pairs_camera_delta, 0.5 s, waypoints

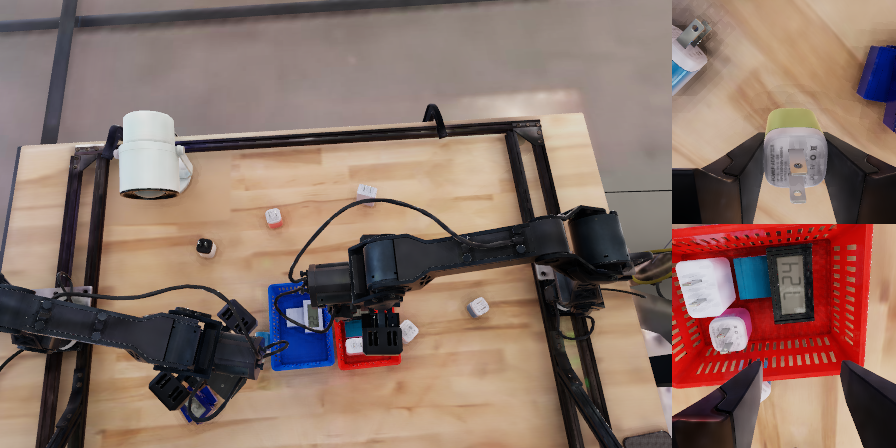R 73 132 839, 3 33 94, -1 -94 33, 42. L -213 231 861, -2 34 94, -66 70 -27, 29. Camera 942, 0 -33 -94

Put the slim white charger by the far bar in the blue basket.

R: position x=-7 y=-124 z=+51 rotation rx=-0.2 ry=+2.8 rz=+9.6 grip=+1 | L: position x=+55 y=-27 z=-44 rotation rx=+0.2 ry=-7.2 rz=-20.8 grip=-29
